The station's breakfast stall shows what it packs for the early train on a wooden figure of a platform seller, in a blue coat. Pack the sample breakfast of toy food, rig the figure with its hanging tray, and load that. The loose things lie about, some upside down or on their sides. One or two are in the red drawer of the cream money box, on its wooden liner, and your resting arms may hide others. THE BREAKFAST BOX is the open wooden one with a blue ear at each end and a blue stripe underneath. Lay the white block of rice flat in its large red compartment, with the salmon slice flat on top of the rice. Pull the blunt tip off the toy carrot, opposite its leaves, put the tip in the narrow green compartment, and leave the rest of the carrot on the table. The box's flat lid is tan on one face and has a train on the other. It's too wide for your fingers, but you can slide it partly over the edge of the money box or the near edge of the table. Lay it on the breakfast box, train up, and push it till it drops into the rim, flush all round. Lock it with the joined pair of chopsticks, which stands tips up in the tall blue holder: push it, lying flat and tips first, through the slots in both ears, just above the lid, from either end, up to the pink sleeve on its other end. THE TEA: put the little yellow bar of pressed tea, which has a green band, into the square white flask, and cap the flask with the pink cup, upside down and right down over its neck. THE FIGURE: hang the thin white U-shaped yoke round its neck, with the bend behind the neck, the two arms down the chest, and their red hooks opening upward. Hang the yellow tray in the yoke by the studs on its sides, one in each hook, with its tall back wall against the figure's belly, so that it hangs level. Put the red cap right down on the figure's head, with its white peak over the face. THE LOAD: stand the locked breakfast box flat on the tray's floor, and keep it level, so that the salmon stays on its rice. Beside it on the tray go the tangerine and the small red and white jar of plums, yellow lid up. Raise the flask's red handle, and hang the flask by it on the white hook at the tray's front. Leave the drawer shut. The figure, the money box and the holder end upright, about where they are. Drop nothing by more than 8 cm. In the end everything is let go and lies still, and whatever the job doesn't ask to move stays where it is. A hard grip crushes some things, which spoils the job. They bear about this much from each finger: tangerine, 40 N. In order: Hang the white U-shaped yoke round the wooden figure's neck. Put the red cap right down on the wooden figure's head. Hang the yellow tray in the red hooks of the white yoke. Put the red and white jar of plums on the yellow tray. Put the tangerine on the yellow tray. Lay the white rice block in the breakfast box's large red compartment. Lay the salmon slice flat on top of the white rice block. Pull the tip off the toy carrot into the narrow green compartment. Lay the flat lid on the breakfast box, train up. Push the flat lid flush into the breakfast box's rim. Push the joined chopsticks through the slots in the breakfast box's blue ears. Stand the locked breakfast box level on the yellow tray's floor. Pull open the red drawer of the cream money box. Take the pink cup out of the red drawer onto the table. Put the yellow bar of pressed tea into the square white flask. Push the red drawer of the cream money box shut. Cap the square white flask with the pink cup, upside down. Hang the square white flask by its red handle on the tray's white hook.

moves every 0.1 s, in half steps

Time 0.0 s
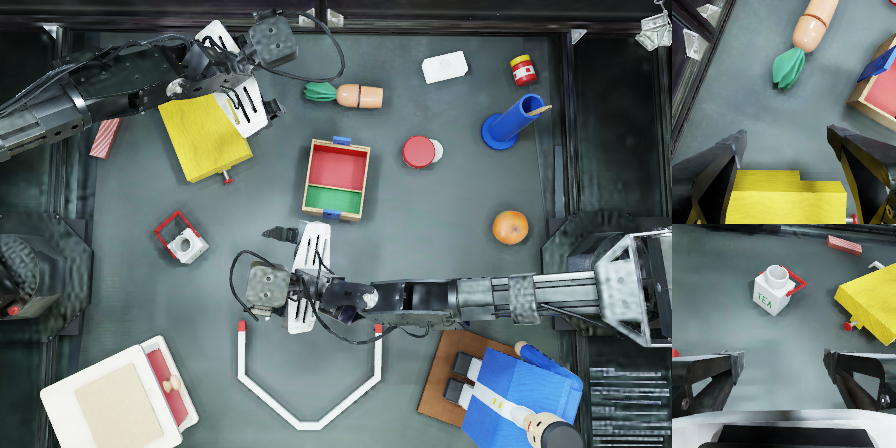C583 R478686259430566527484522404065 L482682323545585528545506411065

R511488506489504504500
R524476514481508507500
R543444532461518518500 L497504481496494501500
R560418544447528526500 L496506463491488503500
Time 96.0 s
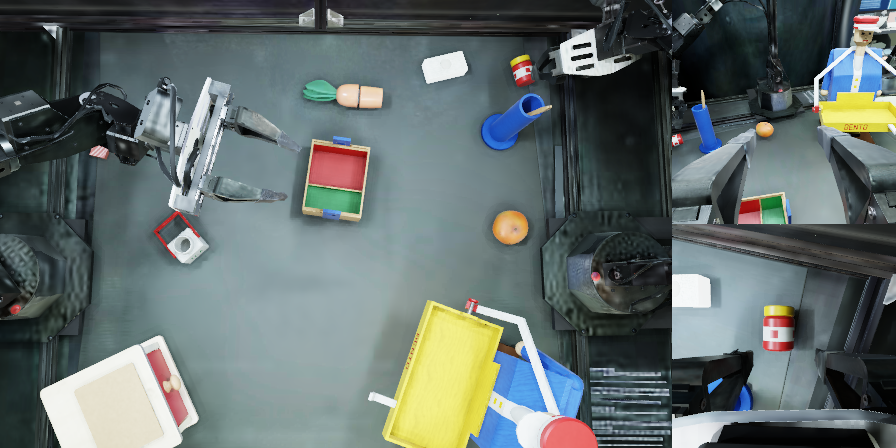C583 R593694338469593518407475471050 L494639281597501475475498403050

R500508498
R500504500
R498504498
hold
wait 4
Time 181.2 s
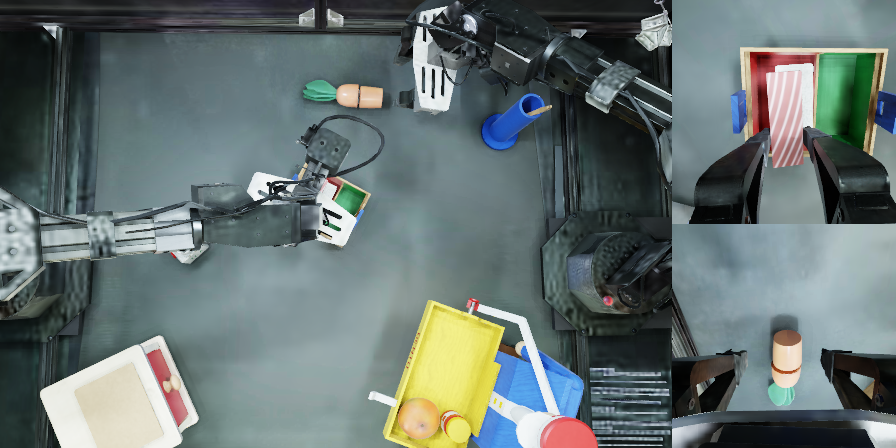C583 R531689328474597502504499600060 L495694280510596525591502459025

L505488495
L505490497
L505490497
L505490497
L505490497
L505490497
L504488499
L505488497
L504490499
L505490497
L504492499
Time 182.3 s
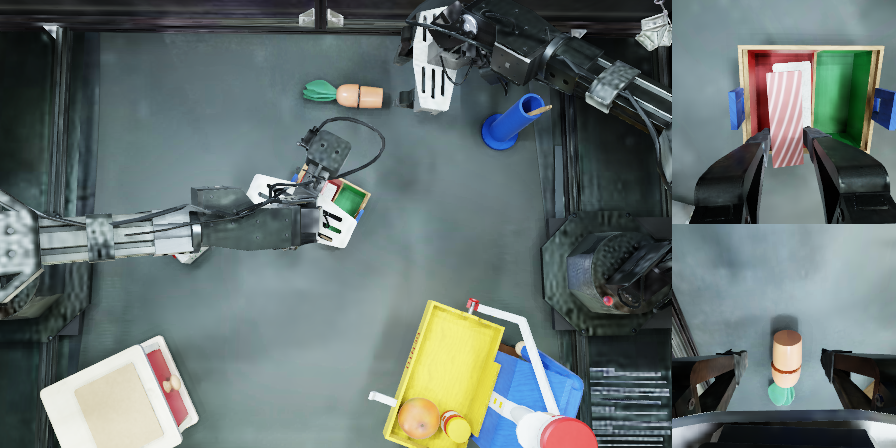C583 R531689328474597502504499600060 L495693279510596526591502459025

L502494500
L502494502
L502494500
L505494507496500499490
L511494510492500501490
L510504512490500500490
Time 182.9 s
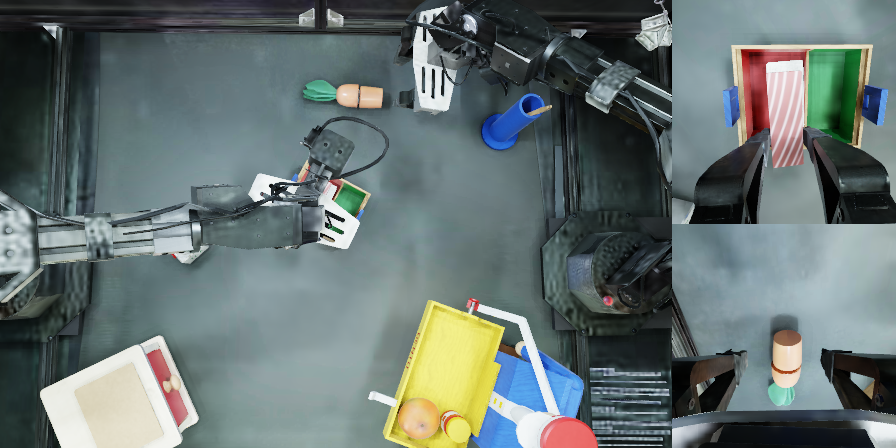C583 R531689328474597502504499600060 L496692278511597524591500458025

L505520517492500501490
L503528517492498501490
L504528513
L500528510
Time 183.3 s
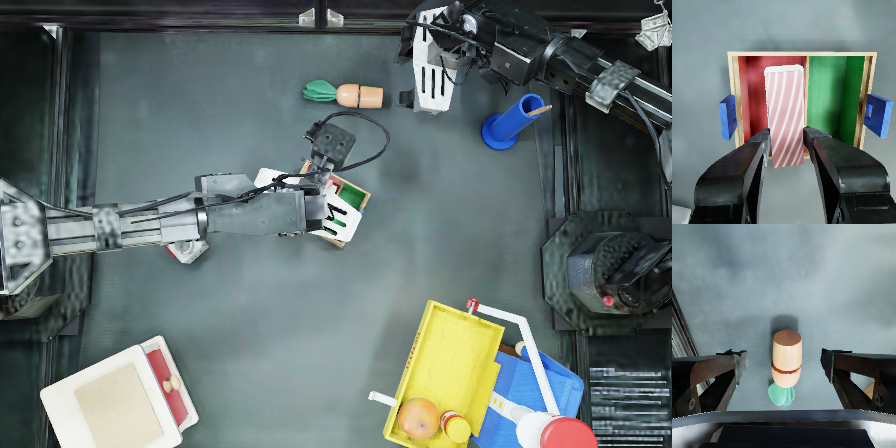C583 R531689328474597502504499600060 L497694280511597520591498458025

L500528510
L497524508
L494524509
L492524509
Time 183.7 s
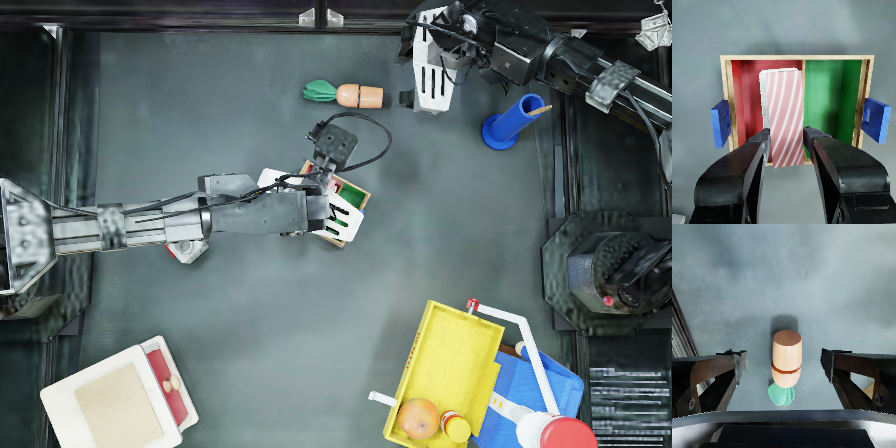C583 R531689328474597502504499600060 L498695280512597519591497458025

L490524509
L490522509
L490520509
L490518509
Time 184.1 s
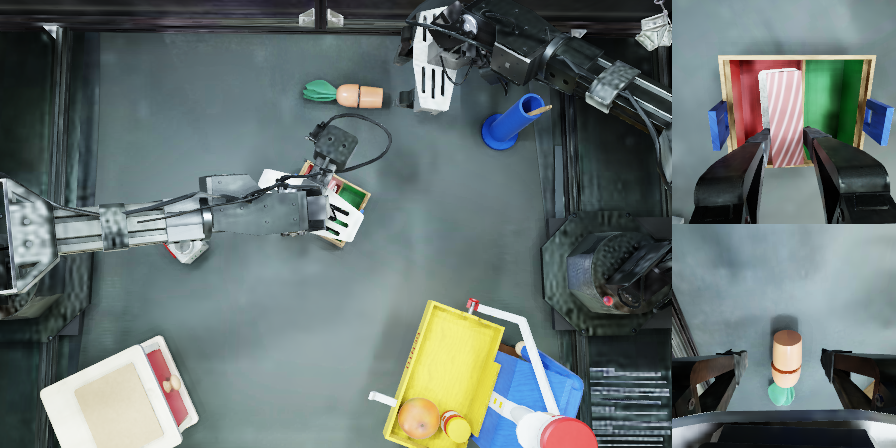C583 R531689328474597502504499600060 L498696280512597519591497458025

L490516509
L490516509
L490516509
L490516509
L490516509
L493514507
L495510503
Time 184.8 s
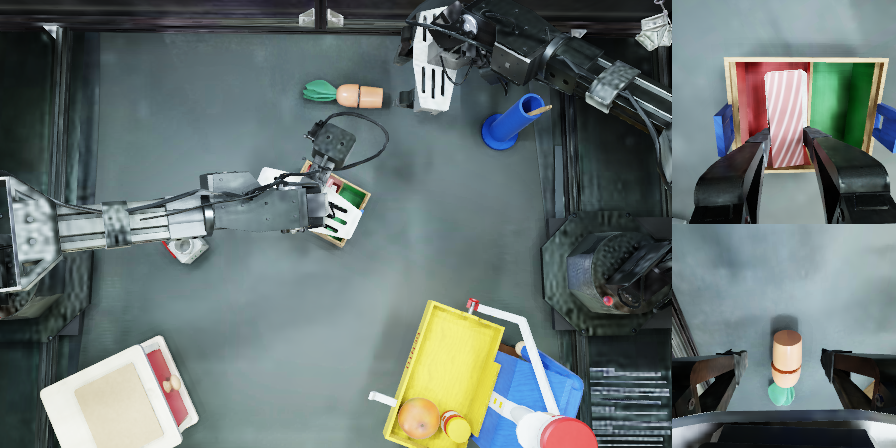C583 R531689328474597502504499600060 L497698281511598519591498459025

L498506502
hold
hold
L500500498500502500514
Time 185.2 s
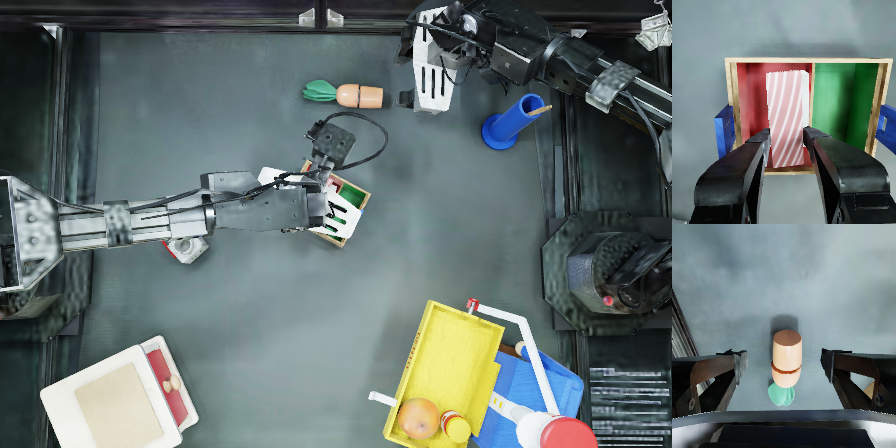C583 R531689328474597502504499600060 L497698281510598519591498459026

L500500498500502500510
L500500500500500500506
hold
hold
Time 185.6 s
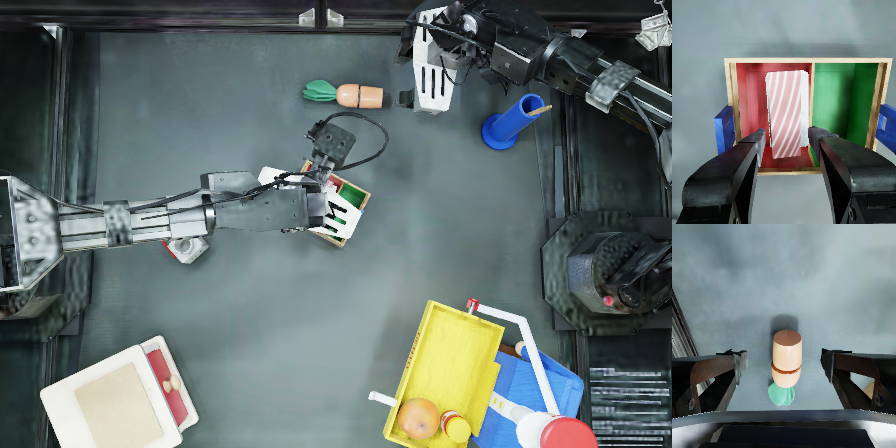C583 R531689328474597502504499600060 L497698281511598519591498458034

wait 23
R474524500 L500492500
R447550499 L500484500
R454544498 L502460500
R471522493 L506434501
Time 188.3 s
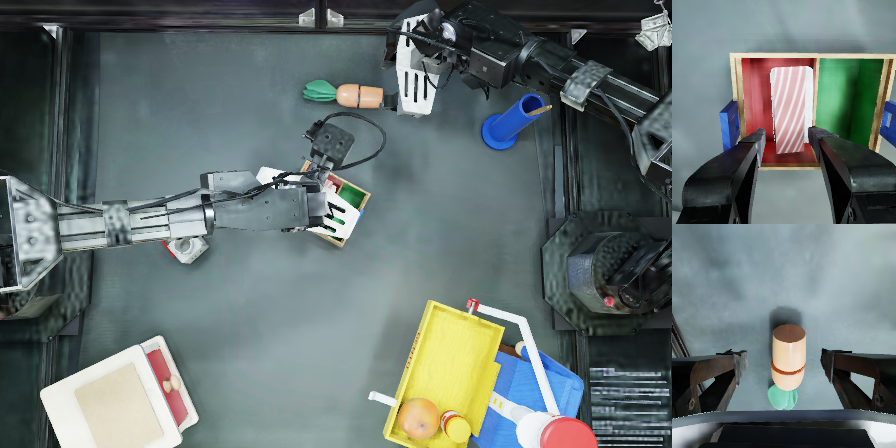C583 R525695329474597502504499600060 L496697280508598519591500459034

R487506496 L511410510515512484500
R492504499 L514398516527522474500
R494504499 L514412527538534464506
R494504499 L513432531543542460506
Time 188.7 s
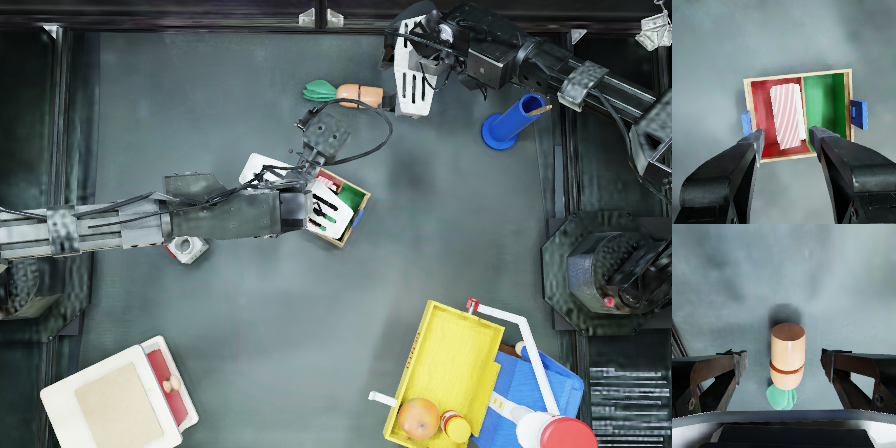C583 R525695329474597502504499600060 L497683285526591531585495447037

R494504499 L514448549545546459507
R494504499 L514456565547546461505
R494504499 L514468598547548461508
R496504499 L514478626547546463506
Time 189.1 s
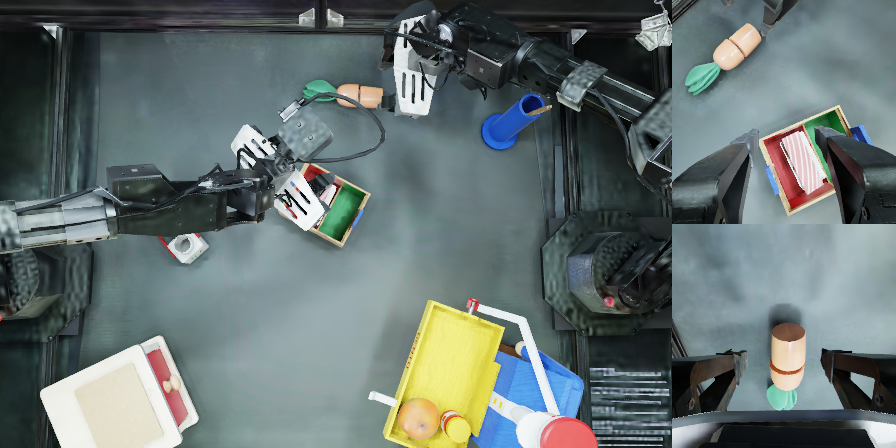C583 R525695329474597502504499600060 L501677297556571542564494423046

R494502499 L514488646540550466509
R494500497 L514496646535554471507
R496500497 L508504599521536483500
R496502497 L506544576511544492506
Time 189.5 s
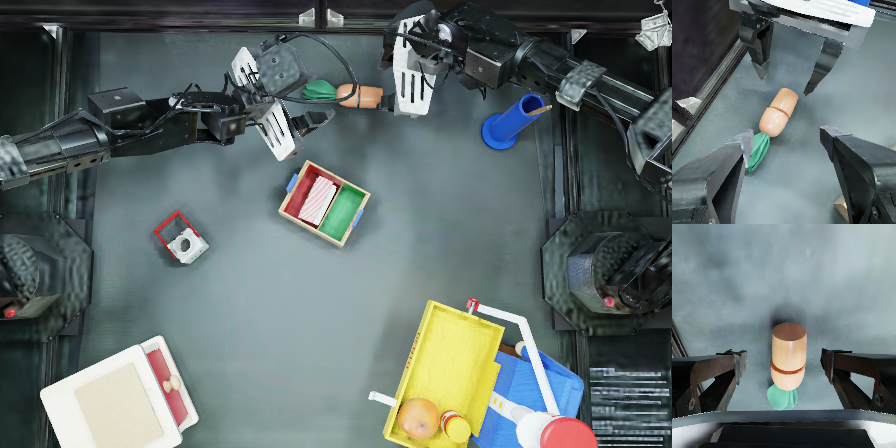C583 R525695329474597502504499600060 L502677319577554535541501409055

R496502497 L517574568509562493506
L512602563501564494507
R498500498 L499612553496560497505
R496500497 L504584525496546497500
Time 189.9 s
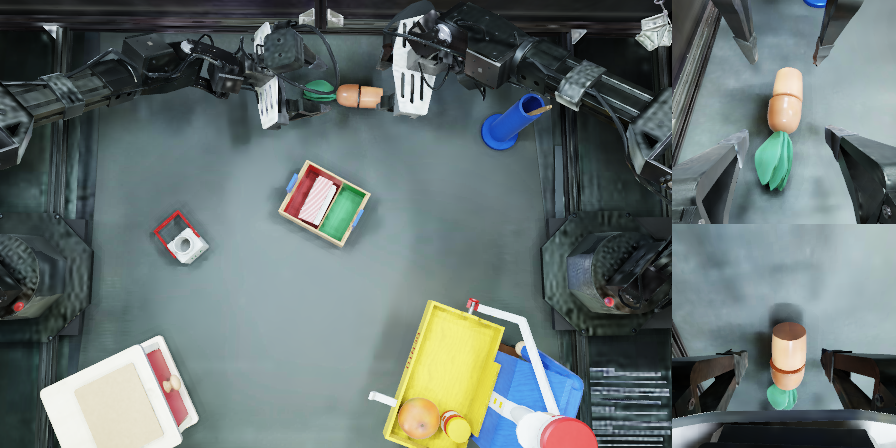C583 R524695329474597502504499600060 L503693328585552509510500401062

R498500498 L507556507496534497500
R498502498 L507522505498516498500
L507502507500506498500
L504492511
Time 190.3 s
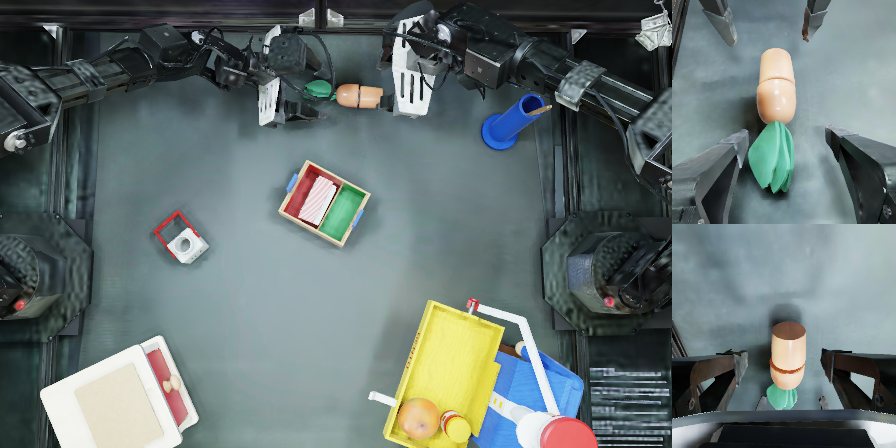C583 R524695329474597502504499600060 L504701328585553495495498400062

L503492509
L503490509
L503490509
L503492509
L502490511
L503490509
L501492508
L503492509
L503494509
L503492509
L501494506
L501494506
L501496504
L501496504
L501496504
L501496504
L501496504
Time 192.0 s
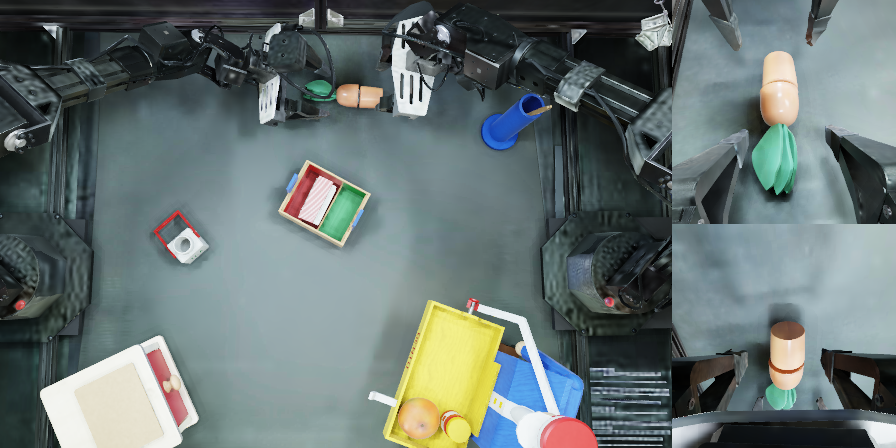C583 R524695328474597502504499600060 L504700328585552495495498400062

L501496504
L499498504
hold
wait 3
R498502500 L506502501
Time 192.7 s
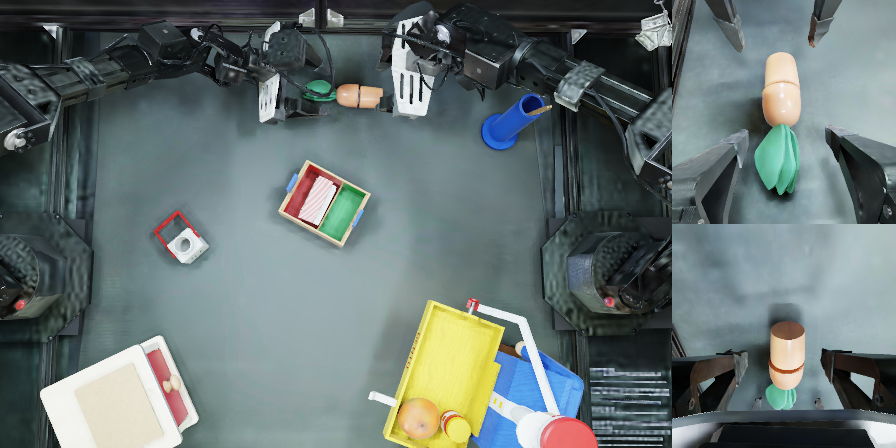C583 R524695328474597502504499600060 L504700329586552495496498400062

R498510500 L510504502
R492522499 L520510499500502498500
R490530496500502500500 L529512499
R493526495 L527510494500504498500
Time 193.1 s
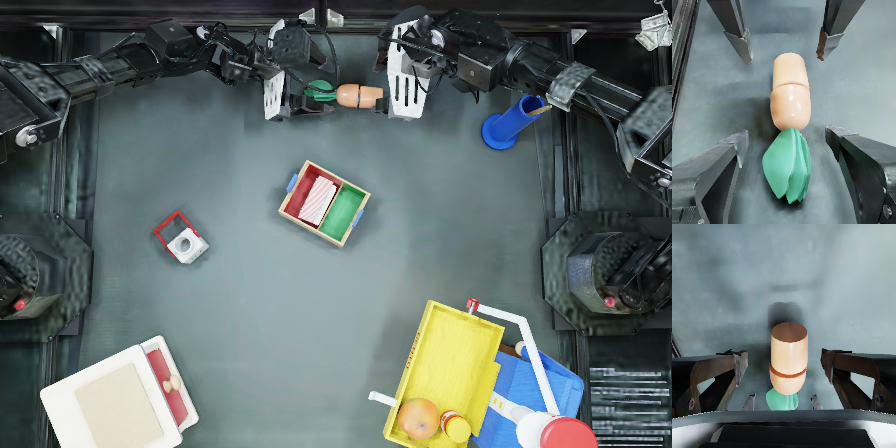C583 R523698329474596503505499600060 L506702331586551496496498400062

R497524493 L528508490
R499522494 L526508488
R499522494 L527508486500506498500
R499522494 L524506488
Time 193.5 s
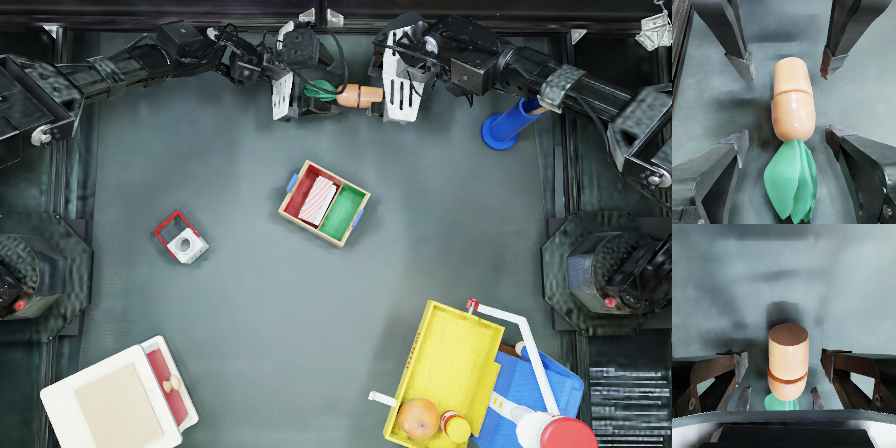C583 R521701329474596503505498600060 L510703331586550495495498400062

R501520494 L522506487
R501520494 L520502487
R501520492496502499500 L520504487
R503516492 L518502487
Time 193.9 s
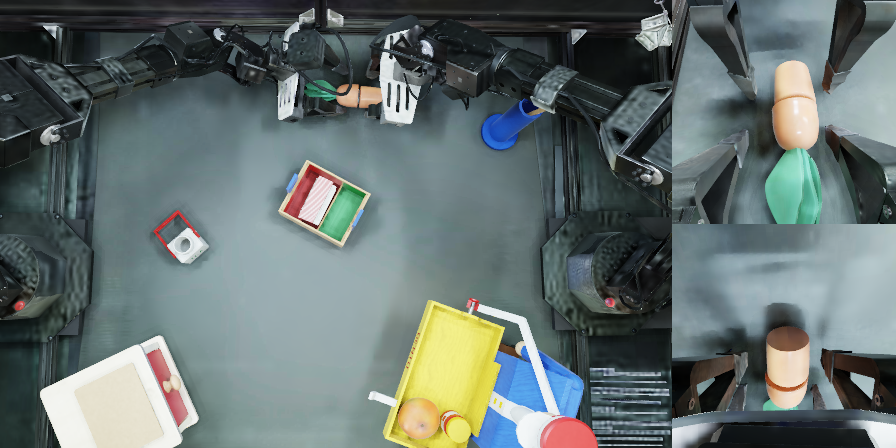C583 R521704328473596503505499600060 L512704331587550494494499400062

R503508494 L512502488
R505506495 L510498487
R505506495 L510496489
R505504495 L508498489
R505504495 L508498487
R505504495 L508498487
R503502496 L508498487
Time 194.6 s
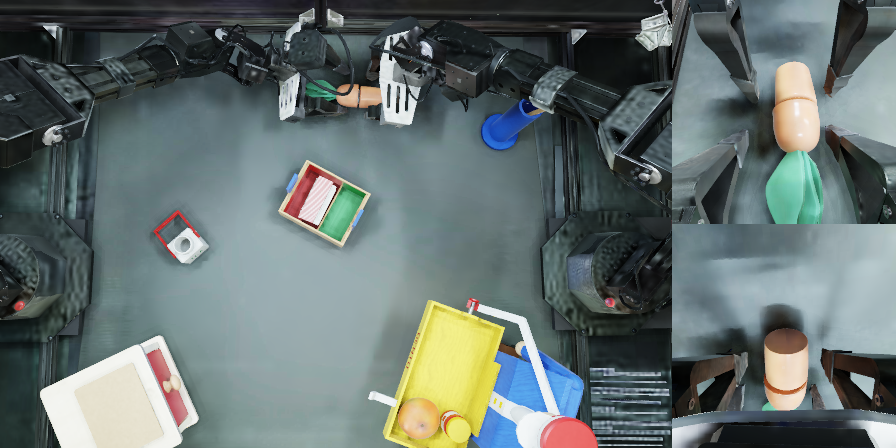C583 R521704328473596502506499600060 L512704331587550494494499400062

R503502496 L508498487
R503502496 L508500487
R503504496 L508498487
R503502496 L508500487
R503502496 L508498489
L505498495
hold
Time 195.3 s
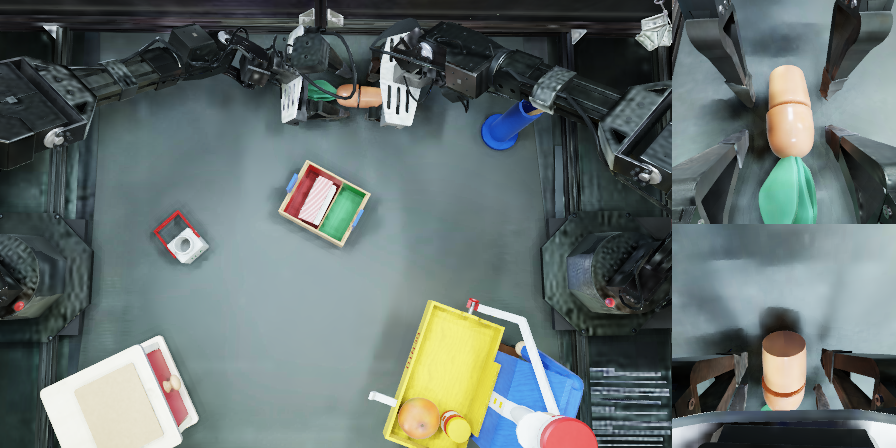C583 R521705328474596502506500600060 L513704330586550494493499400062

hold
hold
R502500502502500500460 L500498498500500500460
R500498500502500500460 L500496498500502500460
R500496502502500500474 L500498498498502500471
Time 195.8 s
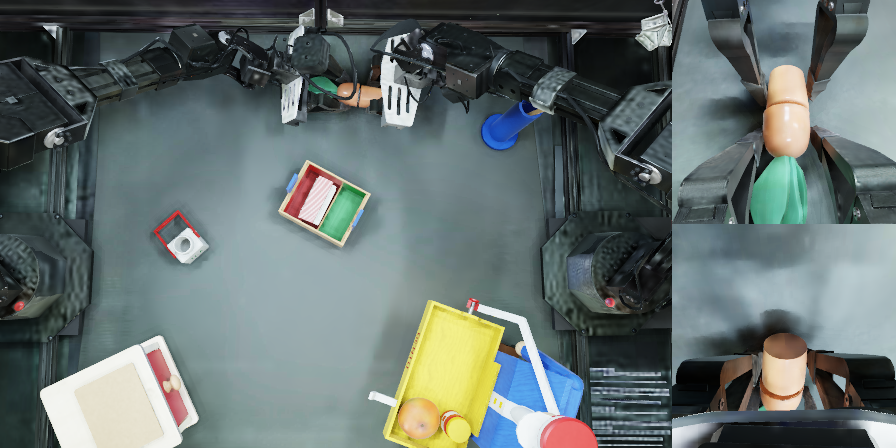C583 R521705328474597502506500600035 L513704330586550493493499400037

R498496500500500500486 L500498500500500500484
R498496500500500500486 L500498500500500498484
R498498500500500500486 L500498500500500498484
R498496500
